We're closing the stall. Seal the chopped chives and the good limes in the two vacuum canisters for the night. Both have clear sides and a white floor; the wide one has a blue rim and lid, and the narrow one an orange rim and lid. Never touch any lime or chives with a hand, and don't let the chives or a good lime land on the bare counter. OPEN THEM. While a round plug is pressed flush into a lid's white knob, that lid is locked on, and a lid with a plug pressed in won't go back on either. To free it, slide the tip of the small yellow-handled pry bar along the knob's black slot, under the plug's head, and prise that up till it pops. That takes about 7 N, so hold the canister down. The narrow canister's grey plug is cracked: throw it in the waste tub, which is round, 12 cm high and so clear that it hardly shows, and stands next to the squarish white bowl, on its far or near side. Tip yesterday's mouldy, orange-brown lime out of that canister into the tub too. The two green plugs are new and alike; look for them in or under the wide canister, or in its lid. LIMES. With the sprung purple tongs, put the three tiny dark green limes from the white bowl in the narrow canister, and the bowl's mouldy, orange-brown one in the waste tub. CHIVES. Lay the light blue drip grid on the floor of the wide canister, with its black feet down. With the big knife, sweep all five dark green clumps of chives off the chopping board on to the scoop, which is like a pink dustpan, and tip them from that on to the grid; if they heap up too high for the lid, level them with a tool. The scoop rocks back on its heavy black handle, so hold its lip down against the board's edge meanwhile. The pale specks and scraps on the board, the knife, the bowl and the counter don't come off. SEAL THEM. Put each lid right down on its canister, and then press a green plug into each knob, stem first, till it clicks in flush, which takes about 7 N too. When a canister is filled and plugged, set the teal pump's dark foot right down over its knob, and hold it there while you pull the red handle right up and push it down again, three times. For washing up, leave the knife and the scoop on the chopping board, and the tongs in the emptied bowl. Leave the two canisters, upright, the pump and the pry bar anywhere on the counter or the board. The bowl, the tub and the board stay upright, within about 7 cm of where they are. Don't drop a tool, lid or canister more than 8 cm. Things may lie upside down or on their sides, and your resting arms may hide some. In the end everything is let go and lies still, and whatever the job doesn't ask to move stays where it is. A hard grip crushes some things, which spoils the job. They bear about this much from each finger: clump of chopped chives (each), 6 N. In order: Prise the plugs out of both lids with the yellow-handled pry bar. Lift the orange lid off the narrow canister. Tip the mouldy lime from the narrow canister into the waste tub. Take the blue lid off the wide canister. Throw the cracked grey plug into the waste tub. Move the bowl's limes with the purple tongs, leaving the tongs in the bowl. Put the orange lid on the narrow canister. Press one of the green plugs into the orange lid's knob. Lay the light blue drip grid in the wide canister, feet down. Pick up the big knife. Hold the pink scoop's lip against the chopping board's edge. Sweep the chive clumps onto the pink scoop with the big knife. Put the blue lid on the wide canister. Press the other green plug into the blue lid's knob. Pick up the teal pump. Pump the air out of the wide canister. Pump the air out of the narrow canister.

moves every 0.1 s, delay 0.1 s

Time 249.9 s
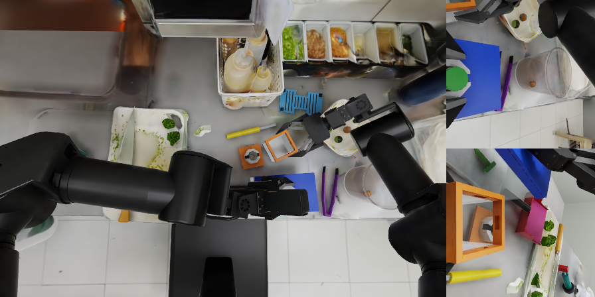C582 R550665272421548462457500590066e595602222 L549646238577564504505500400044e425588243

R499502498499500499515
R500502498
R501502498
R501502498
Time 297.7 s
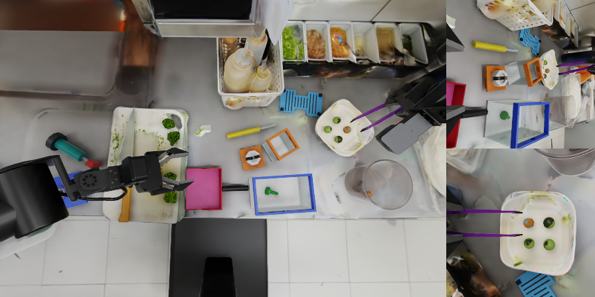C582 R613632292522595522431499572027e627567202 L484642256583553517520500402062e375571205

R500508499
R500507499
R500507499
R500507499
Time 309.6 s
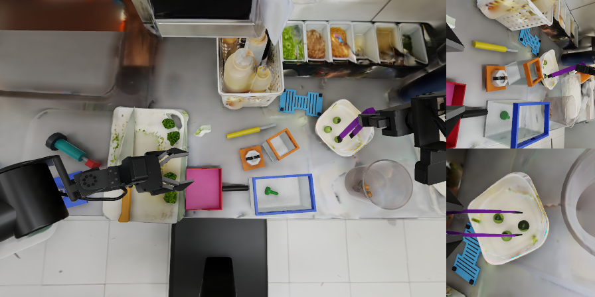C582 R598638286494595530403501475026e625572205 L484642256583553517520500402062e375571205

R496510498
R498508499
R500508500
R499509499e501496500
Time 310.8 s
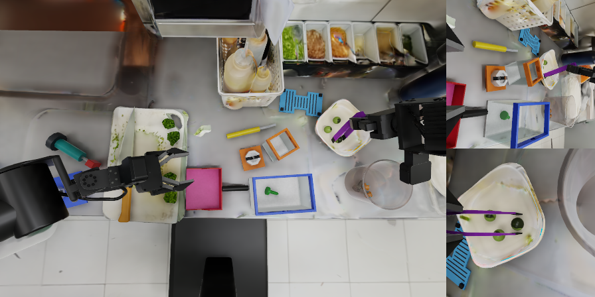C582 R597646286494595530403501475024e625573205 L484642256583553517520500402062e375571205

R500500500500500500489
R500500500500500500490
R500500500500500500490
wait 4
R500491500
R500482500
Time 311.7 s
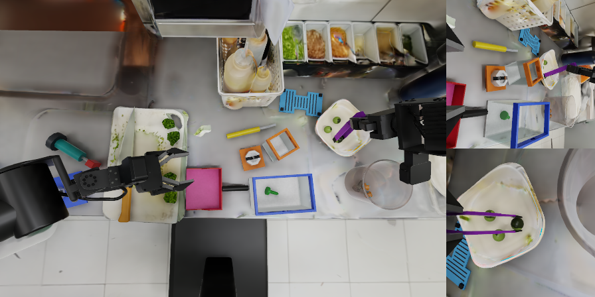C582 R597645286494595529403501475023e625573205 L484642256583553517520500402062e375571205

R500475502
R501474503
R491466501501498500490
R480458499501497500490
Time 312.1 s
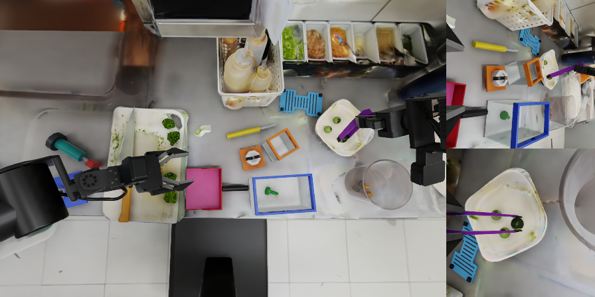C582 R596637285494596528403501475023e625571206 L484642256583553517520500402062e375571205

R467454499501494500490
R461456497501493500490
R458462497501493500490e494481515
R459467496501493500490e493480515
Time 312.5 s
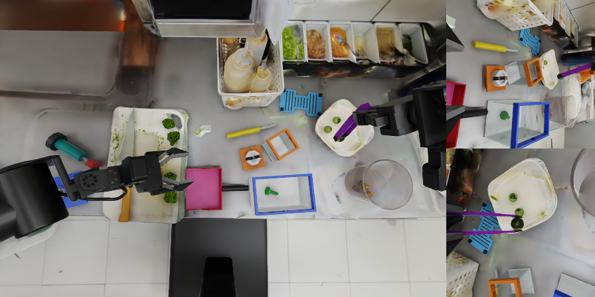C582 R582620283491596528405500467023e623566211 L484642256583553517520500402062e375571205

R462479496502493499490
R465491497502495499490
R465502494500495500490
R465507494500495500490
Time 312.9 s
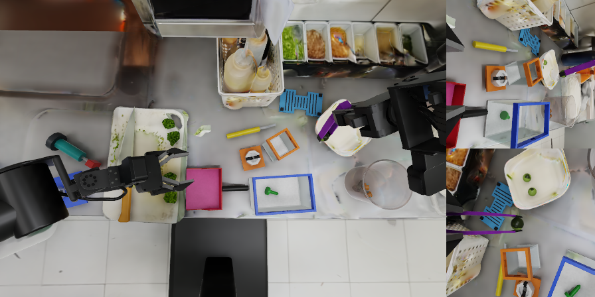C582 R566614281489595528408502460023e620562217 L484642256583553517520500402062e375571205

R468509494500495500490
R476508495499496500490
R481506496500497500490
R482506497
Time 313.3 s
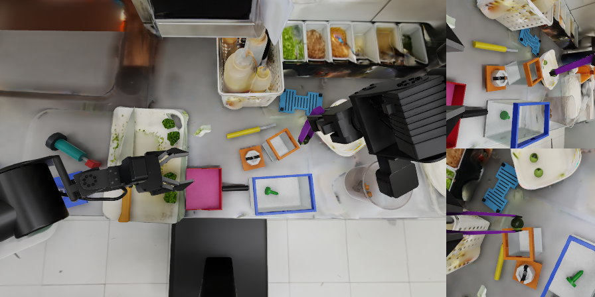C582 R555617280488595527411502455023e616564221 L484642256583553517520500402062e375571205

R485506497500498500490
R488505497
R490503498
R492503498500498500490
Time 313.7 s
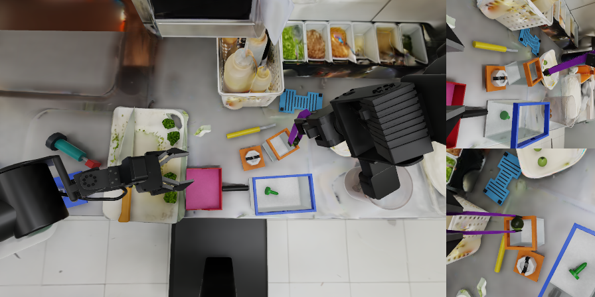C582 R549619279487595527412502453023e614565223 L484642256583553517520500402062e375571205

R493503498
R493503499
R493502499
R493502499500499500490
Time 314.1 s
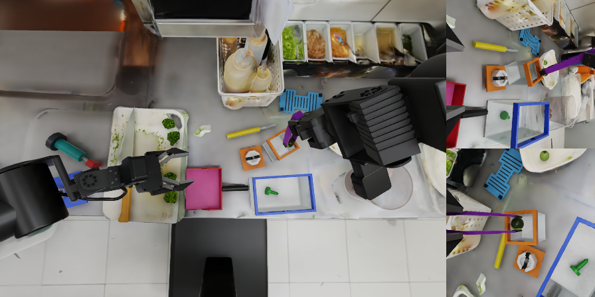C582 R546620278487595527412502452023e613566224 L484642256583553517520500402062e375571205

R496501499
hold
hold
hold
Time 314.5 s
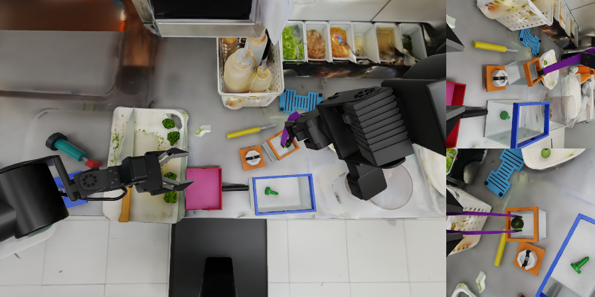C582 R545620278487595527413501451023e613567225 L484642256583553517520500402062e375571205

R500511499
R500521499
R501526497
R501526497
R501525497
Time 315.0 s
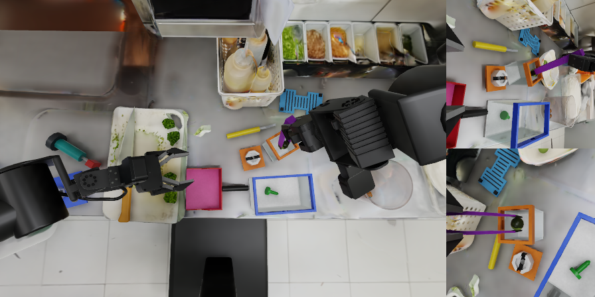C582 R545629278487595527413502451023e613570224 L484642256583553517520500402062e375571205

R501521497
R501516497
R500509498
R500507499
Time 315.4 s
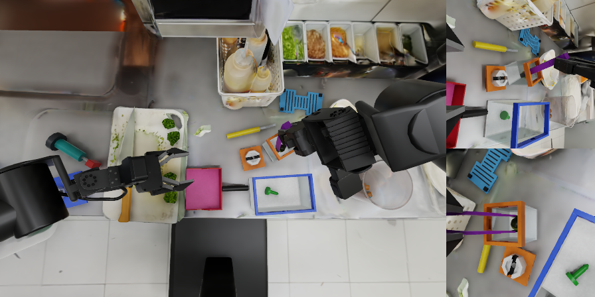C582 R545637277487595527413502451023e613574223 L484642256583553517520500402062e375571205

R500507500
R500508499
R500507500
R501507500
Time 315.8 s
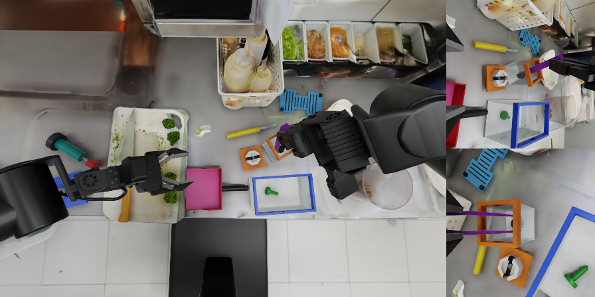C582 R545640277487595527413502451023e613576222 L484642256583553517520500402062e375571205

R501506500
R500506500
R500503500500500500509
hold
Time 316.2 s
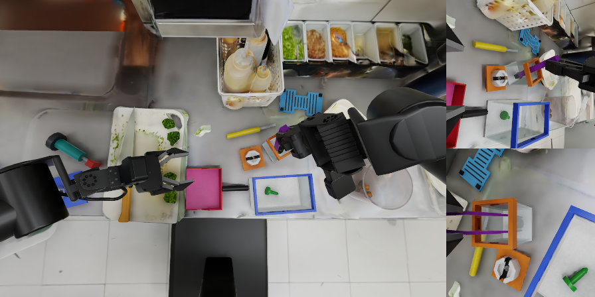C582 R545642276487595527413502451023e613577222 L484642256583553517520500402062e375571205

hold
hold
hold
hold
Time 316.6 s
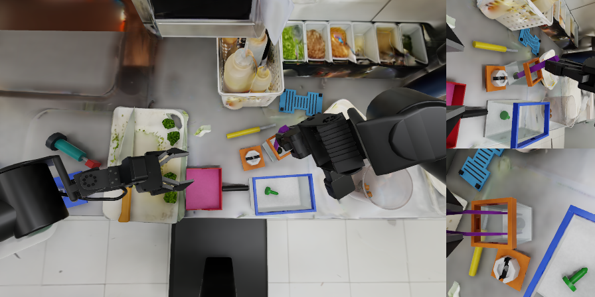C582 R545642276487595527413502451025e613576222 L484642256583553517520500402062e375571205

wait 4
R499481502500500500509
R498462504
R498452508
R499452508
R505465508
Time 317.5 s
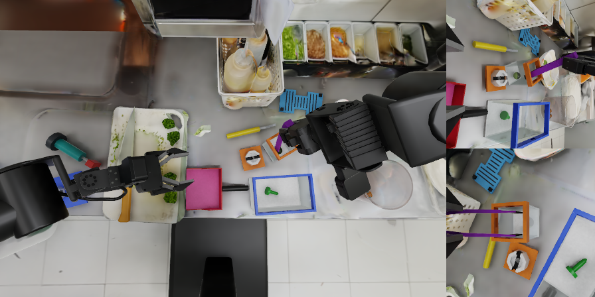C582 R544628277486596526413501451026e613571224 L484642256583553517520500402062e375571205

R510478509
R522490510
R532496513
R536499515
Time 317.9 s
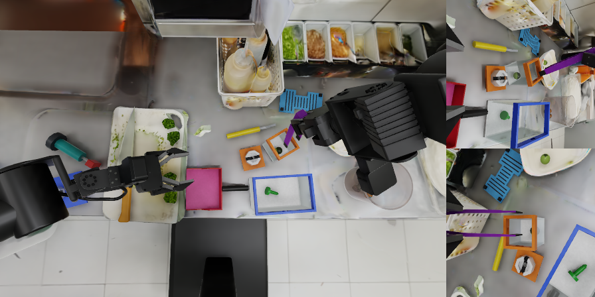C582 R550620280486595526413501450026e614566224 L484642256583553517520500402062e375571205

R525500509
R524501508
R530503511
R529502511
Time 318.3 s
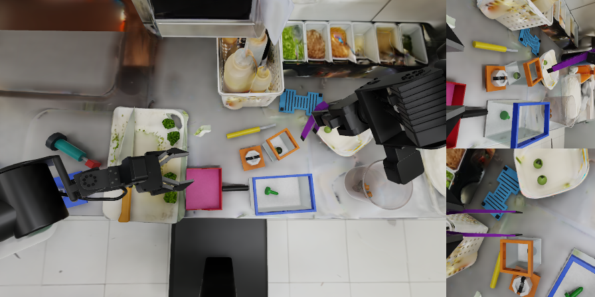C582 R562621285486595527413502450026e616566221 L484642256583553517520500402062e375571205

R528505510
R530508511e506497493
R523507507e507492493
R524507508
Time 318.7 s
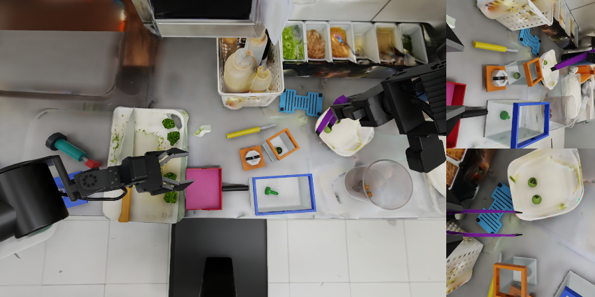C582 R574623289486595526413501451026e617567219 L484642256583553517520500402062e375571205

R527511510
R522511507
R516513504
R513514504e505491494
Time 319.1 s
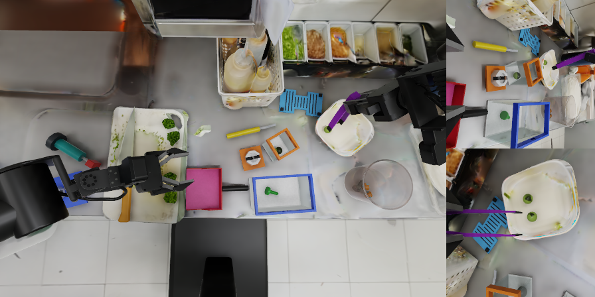C582 R583627292486595527413501451026e619567217 L484642256583553517520500402062e375571205

R512515502e505490495
R513509504
R506509502
R502509501
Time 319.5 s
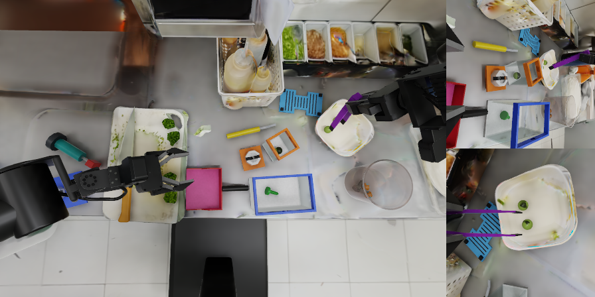C582 R587632294486595527413501451026e621565215 L484642256583553517520500402062e375571205

R501509499
R501509499e501495499
R501509499e501494499
R503507500
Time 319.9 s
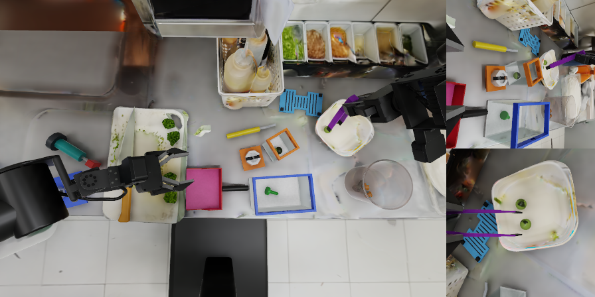C582 R587636293486595527413501451026e621565215 L484642256583553517520500402062e375571205

R501505501
R501503500
hold
hold
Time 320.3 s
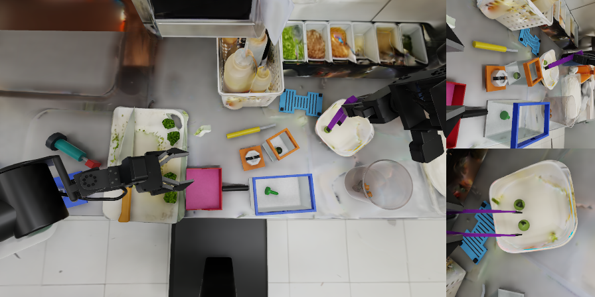C582 R587637294486595527413501451026e621564215 L484642256583553517520500402062e375571205

hold
R500507499500501500505
R499512499
R499510498
R500509499
R499508500
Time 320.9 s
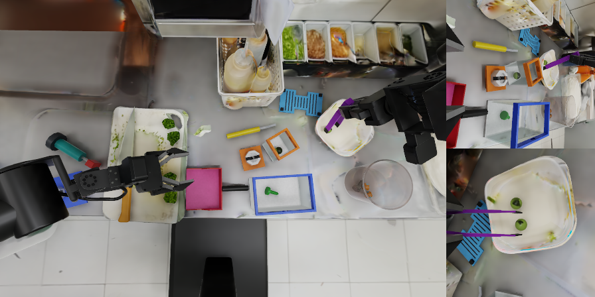C582 R587641293487595527413501452026e621566214 L484642256583553517520500402062e375571205

R499509499
R500506500
R500506499
R499506500
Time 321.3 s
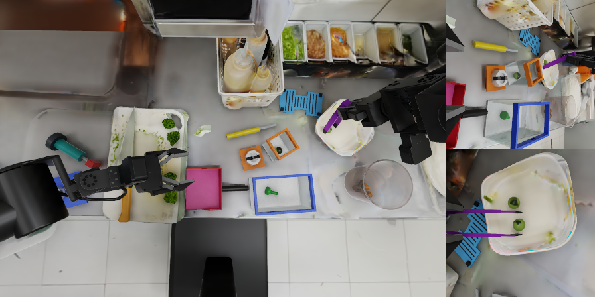C582 R587643293487595527413501452026e621567215 L484642256583553517520500402062e375571205

R499508500
R499506500
R500503499499500500490e500496501
Re500495501
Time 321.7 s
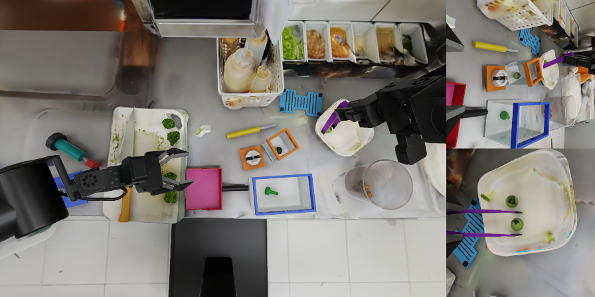C582 R587646293487595527413501452026e621567215 L484642256583553517520500402062e375571205

R500498501501500500487
R499499501501500500489
R500499500500500500490
R499500500500500500490
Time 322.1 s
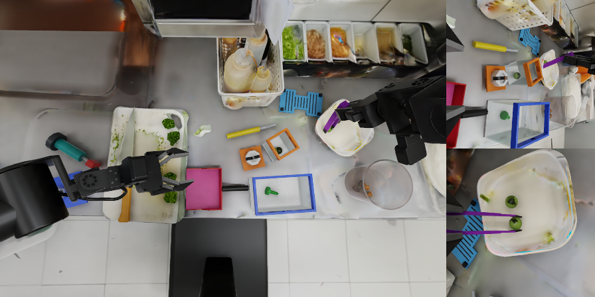C582 R587646293487595527412502452023e621566215 L484642256583553517520500402062e375571205

hold
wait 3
R500490500
R500481500
R501476502
